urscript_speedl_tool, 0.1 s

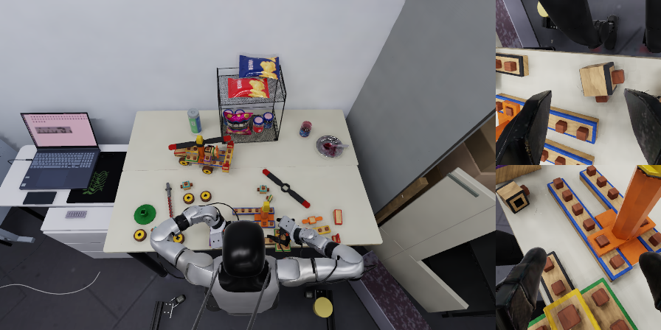R 133 1081 363, -72 57 40, 48 0 87, 70. L -57 1090 329, 41 88 -23, -91 41 -7, 56. Camera 1169, 1 85 53, 100 -2 0

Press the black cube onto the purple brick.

speedl(in_tool([0.000, 0.000, 0.000, 0.00, 0.00, 0.00]), a=5) # right
rq_move(41) # right
speedl(in_tool([0.000, 0.001, 0.008, -0.34, -0.01, 0.66]), a=5) # left
rq_move(82) # left
